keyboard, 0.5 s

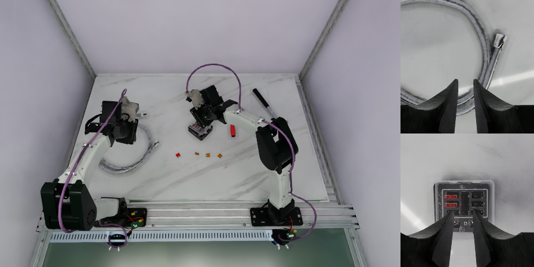R 8 875 576, -48 77 42, 66 0 75, 26. L -275 827 461, 14 83 54, 97 0 -25, 22. Camera 945, 1 86 50, 100 -1 0

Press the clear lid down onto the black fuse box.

R> f2 s1 x1
